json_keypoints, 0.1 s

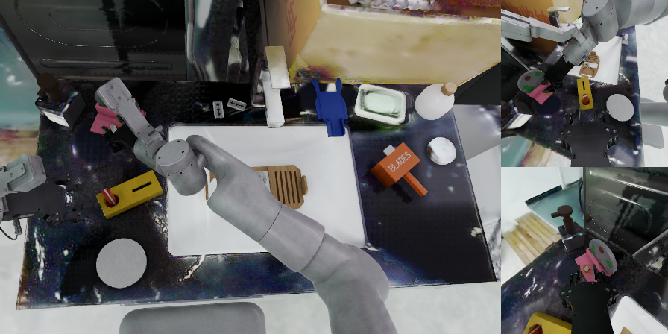R 549 152 212, 60 56 -57, 68 -73 0, 31. L 382 199 262, 27 -74 -62, -94 -34 -1, 31. Camera 161 -5 1012, 34 -14 -93, -7 -99 13
{"right": {"points": [477.4, 84.6, 281.4, 531.7, 170.2, 212.4, 566.4, 133.2, 212.5]}, "left": {"points": [349.6, 287.3, 336.0, 357.6, 190.2, 261.4, 406.0, 207.4, 261.8]}}

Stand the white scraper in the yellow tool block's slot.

{"right": {"points": [460.4, 62.1, 309.5, 513.6, 148.0, 240.0, 548.7, 111.4, 240.1]}, "left": {"points": [349.7, 287.4, 335.9, 357.5, 190.2, 261.3, 406.2, 207.6, 261.7]}}
